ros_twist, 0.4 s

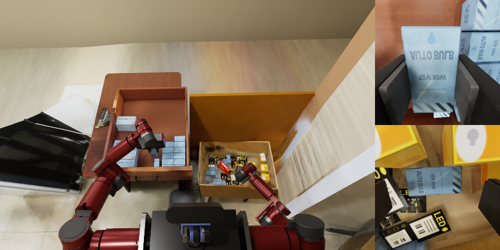R 458 -366 -300, 17 -6 -98, -34 -94 0, 78. L 480 202 76, 5 -7 -100, 0 -100 7, 31. Camera -87 16 1184, 55 0 -84, -2 -100 -1

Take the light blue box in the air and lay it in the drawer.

right_twist: {linear: {x: 0.000, y: 0.000, z: 0.000}, angular: {x: 0.00, y: 0.00, z: 0.00}}
right_gripper: {position: 0.078}
left_twist: {linear: {x: -0.006, y: -0.017, z: -0.042}, angular: {x: 0.10, y: -0.02, z: 0.00}}
left_gripper: {position: 0.028}
